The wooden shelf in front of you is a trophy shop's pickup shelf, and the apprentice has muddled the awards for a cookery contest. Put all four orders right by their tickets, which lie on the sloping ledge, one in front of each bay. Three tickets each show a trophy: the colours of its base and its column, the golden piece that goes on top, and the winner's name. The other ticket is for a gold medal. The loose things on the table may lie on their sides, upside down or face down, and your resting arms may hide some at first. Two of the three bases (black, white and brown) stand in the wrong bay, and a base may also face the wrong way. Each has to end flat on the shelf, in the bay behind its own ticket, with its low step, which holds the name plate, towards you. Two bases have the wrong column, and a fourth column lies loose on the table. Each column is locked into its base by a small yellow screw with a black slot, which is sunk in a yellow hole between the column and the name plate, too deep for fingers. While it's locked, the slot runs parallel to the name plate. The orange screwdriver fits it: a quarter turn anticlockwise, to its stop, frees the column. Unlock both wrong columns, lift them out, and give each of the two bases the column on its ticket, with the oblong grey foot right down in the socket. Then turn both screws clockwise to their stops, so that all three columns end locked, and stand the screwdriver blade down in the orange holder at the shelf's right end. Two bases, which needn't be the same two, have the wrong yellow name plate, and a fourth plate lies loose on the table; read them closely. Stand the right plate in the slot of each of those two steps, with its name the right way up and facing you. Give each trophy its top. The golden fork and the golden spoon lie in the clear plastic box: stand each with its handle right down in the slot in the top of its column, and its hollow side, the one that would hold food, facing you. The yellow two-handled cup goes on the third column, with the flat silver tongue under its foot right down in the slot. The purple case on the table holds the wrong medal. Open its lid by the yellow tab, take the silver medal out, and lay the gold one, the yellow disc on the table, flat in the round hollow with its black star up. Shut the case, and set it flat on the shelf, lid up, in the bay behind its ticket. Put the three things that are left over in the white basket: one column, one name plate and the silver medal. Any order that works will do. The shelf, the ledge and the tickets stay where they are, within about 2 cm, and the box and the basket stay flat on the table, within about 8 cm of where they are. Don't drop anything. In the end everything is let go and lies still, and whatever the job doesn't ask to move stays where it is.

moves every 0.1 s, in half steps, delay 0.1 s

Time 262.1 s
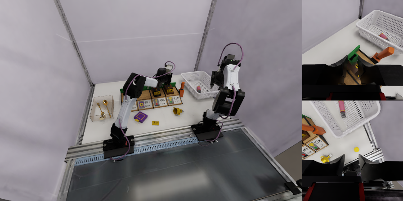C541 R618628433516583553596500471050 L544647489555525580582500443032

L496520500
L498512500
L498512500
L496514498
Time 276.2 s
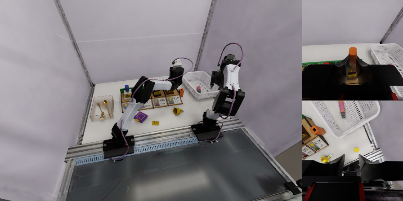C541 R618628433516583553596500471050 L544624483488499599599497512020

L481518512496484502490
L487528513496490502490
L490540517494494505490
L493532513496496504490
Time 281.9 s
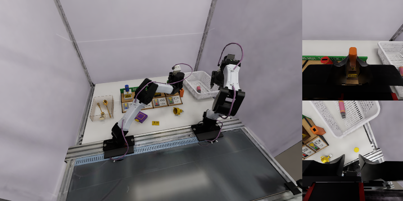C541 R618628433516583553596500471050 L543635484480501598598500520020

L498510500
L498510500
L498510500
L498508500
L498506500
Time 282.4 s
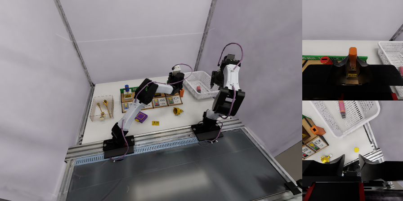C541 R618628433516583553596500471050 L543635484480500598598499520020

hold
hold
hold
hold
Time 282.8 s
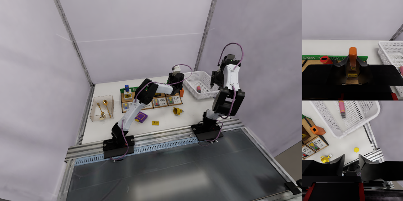C541 R618628433516583553596500471050 L543636484480500598598499520020

hold
L502500504500510502490
L505498508500518502490
L509496507500524500490
L515492505498532502490
L517492504498540502490
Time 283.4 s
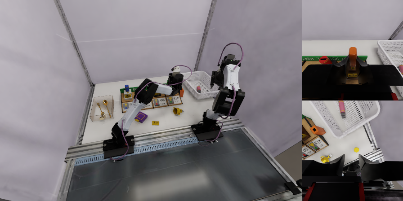C541 R618628433516583553596500471050 L543637484485499599599499515020

L520492504498544502490
L524492502500552502490
L526492499500558502490
L530492497500566500490
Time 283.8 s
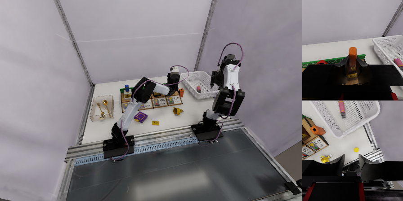C541 R618628433516583553596500471050 L544637484500499600600500500020

L532492495498572502490
L535492491498578502490
L535492485500584502490
L534494479500588502490
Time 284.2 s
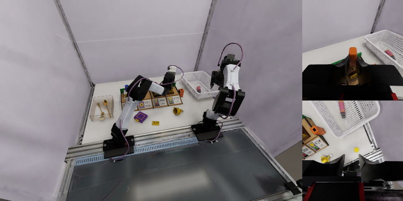C541 R618628433516583553596500471050 L545637484528500596596501472020

L533494473498592502490
L531494469498594502490
L527496463498596502490
L522498460496594504490
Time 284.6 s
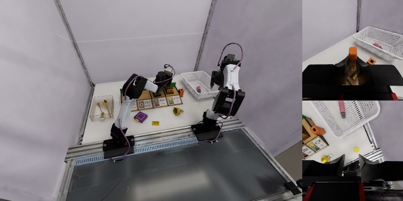C541 R618628433516583553596500471050 L547637484562499579579501438020

L518498460496592504490
L517496464496588504490
L517496468496586502490
L513496469496580502490
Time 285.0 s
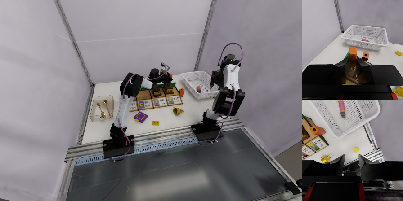C541 R618628433516583553596500471050 L547637482587500550550501413020

L509496471496574502490
L507496471496566502490
L503496474496560502490
L502496476496552502490
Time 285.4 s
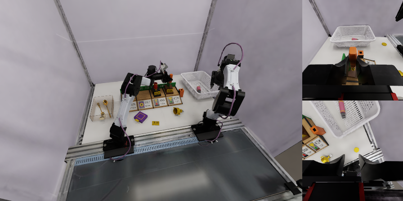C541 R618628433516583553596500471050 L548637481598500520520502402020

L500496480496546502490
L500494482496540502490
L500494484496536502490
L499494488496530502490
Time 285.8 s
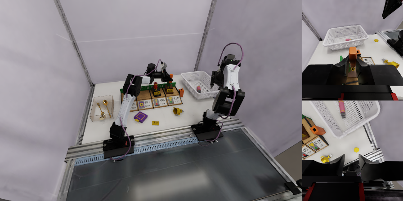C541 R618628433516583553596500471050 L549637480600500498498503400020

L499492490496524502490
L499492492496518502490
L497492494496512502490
L497492494496508502490
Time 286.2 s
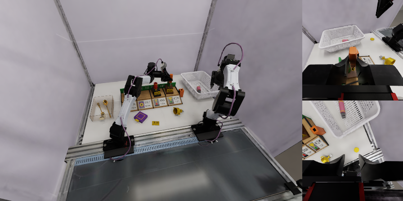C541 R618628433516583553596500471050 L549637480599500489489503401020

L497492494496506502490
L497492494496504502490
L497492494496504502490
L497494494
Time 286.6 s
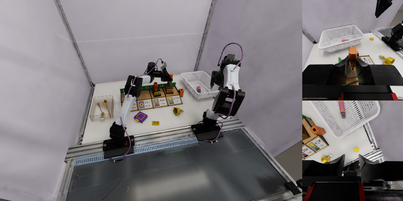C541 R618628433516583553596500471050 L549637480599500489489502401020

L497494494
L497494494
L500494496
L500494496
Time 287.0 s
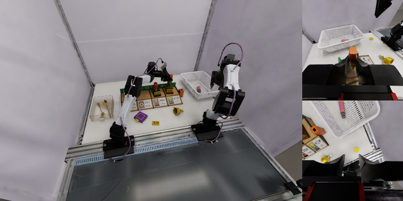C541 R618628433516583553596500471050 L549636479599501488488502401020

L500496498
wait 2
L500496500498498498490
L500496502498496498490
L502496502
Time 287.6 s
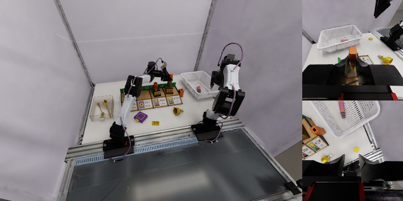C541 R618628433516583553596500471050 L549636479599501487487501401020

L504498500500494498490
L504498502502492500490
L502498502502490500490
L502494504502490500490
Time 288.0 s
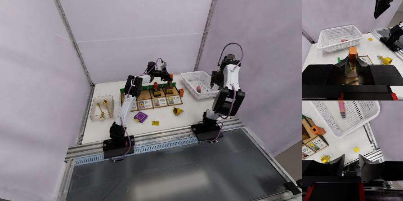C541 R618628433516583553596500471050 L549636479599501488488500401020

L500490504502488498490
L500488504502488498490
L500486504502488498490
L500486504502488498490
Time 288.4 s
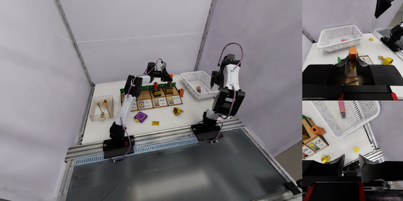C541 R618628433516583553596500471050 L548637479599500489489500401020

L500486504502486500490
L501484506502486500490
L499484506502488498490
L499478506504492498490
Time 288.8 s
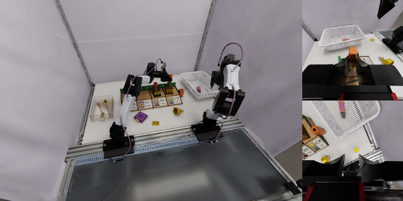C541 R618628433516583553596500471050 L548637480600500494494499400020

L498474504504494498490
L498464504504496500490
L494454505504496500490
L492440503506496499490
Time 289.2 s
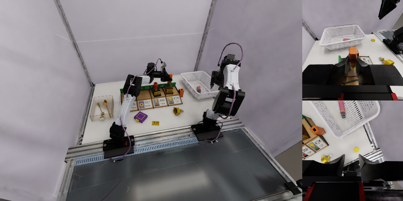C541 R618628433516583553596500471050 L548637480600501496496497400020

L492428499508498497490
L496428498510498497490
L496432498512500495490
L498442500514500495490
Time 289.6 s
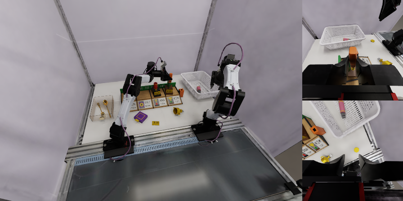C541 R618628433516583553596500471050 L548634480600502497498495400020

L498448502514500495490
L498452502514500495490
L498452502514500495490
L498456502514500497490
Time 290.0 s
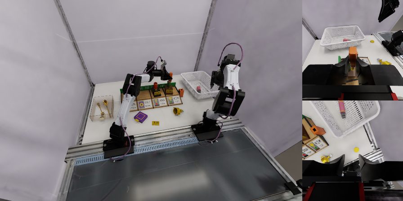C541 R618628433516583553596500471050 L548633480600501498498495400020

L498464502512500497490
L498478500508500497490
L498496502
L498510502
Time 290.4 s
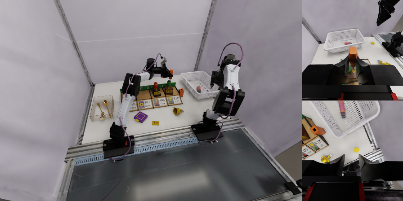C541 R618628433516583553596500471050 L548626480600499497497500400020

L498514504
L498514504
L498514504
L498514504
L500514502
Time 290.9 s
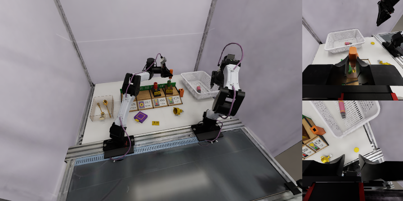C541 R618628433516583553596500471050 L547626480600499497497501400020

L500514502
L502516500
L502516500
L502516500
L502516500
L502516500
L500514500
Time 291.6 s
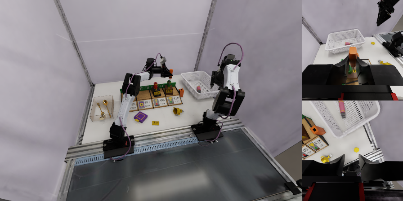C541 R618628433516583553596500471050 L547625480600499497497502400020

L502512500
L502510500
L502508502
L502508502
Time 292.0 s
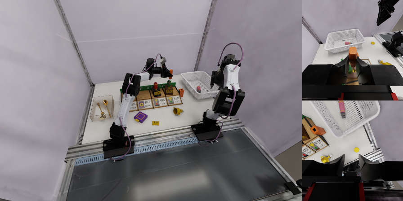C541 R618628433516583553596500471050 L547626480600499497497501400020

L500488500500494500490
L498466500504490498490
L485462493504480498490
L471450489508470495490
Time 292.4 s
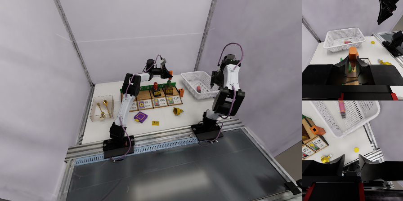C541 R618628433516583553596500471050 L547630480600500499499498400020

L457436476512462495490
L451412475519456492490
L445414475521448492490
L442420482521440492490
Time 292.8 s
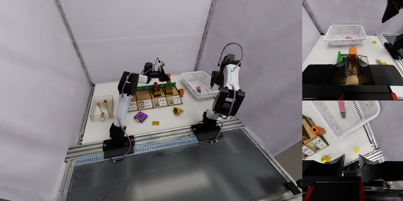C541 R618628433516583553596500471050 L541632475599503514514494401020

L437430494519424492490
L435436508517412492490
L436436520517402492490
L440434524517398492490
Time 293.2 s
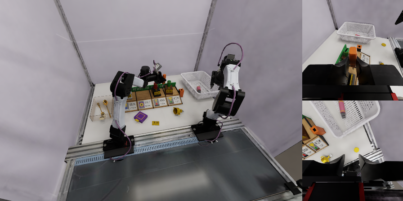C541 R618628433516583553596500471050 L531632471589506546546496411020

L436434524517396492490
L428436525517394492490
L422438524517392492490
L418438522517390492490
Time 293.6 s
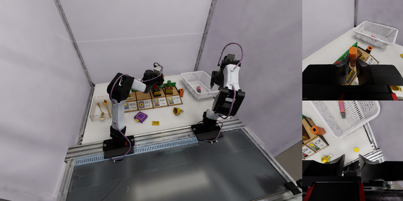C541 R618628433516583553596500471050 L526632472556507582583500444020

L419438516515394490490
L419438510515396490490
L429440509515404490490
L439442510515412488490
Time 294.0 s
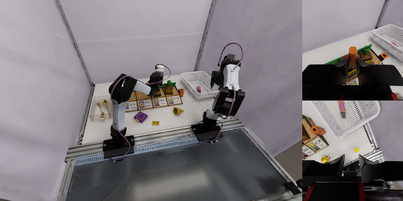C541 R618628433516583553596500471050 L519631473521505598598504479020

L455452508513428491490
L462460506509442491490
L472460503509456491490
L482458504511468489490
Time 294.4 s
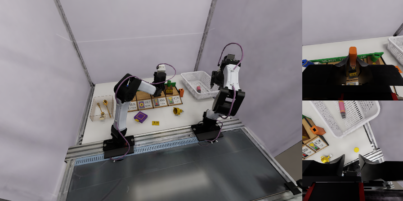C541 R618628433516583553596500471050 L514629474489502599599505510020

L486472505509478489490
L493486511509484491490
L495502515507490491490
L498510516507492493490
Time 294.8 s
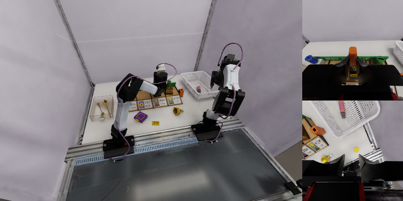C541 R618628433516583553596500471050 L512631475479501598598504521020

L501496512507496493490
L501482508509496491490
L501474506509496491490
L498474504507496491490
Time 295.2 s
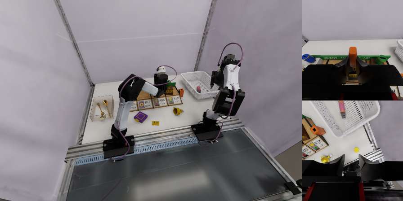C541 R618628433516583553596500471050 L513633476479501598598504521020

L498476504507496493490
L498476504505498493490
L498476504505498493490
L500478504506498495490
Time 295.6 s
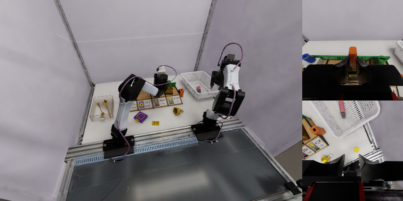C541 R618628433516583553596500471050 L512633476478500598598503522020

L500480504504498496490
L500486502
L500494500
hold
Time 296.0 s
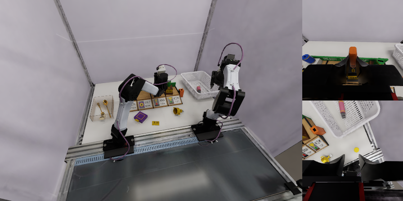C541 R618628433516583553596500471050 L513630477477498597597500523020

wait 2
L502506496500500500490
L503510494502502498490
L503518492
L503524492500502500490
L503528492
L503530492
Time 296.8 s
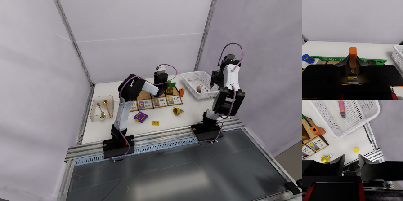C541 R618628433516583553596500471050 L513630477477497597597498523020

L503530492
L503532492
L503532492
L503528494
